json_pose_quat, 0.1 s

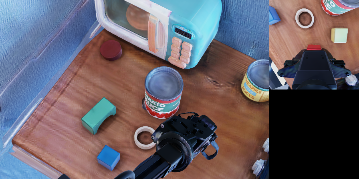R 338 -25 43, 5 9 -99, 93 -36 1, 29. Camera 94 -88 781, 37 24 -89, 55 -84 0
{"arm": {"position": [0.338, -0.025, 0.043], "rotation": [0.023, -0.824, -0.565, -0.044], "gripper": 0.029}}

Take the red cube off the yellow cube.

{"arm": {"position": [0.334, -0.027, 0.035], "rotation": [0.026, -0.826, -0.562, -0.041], "gripper": 0.000}}
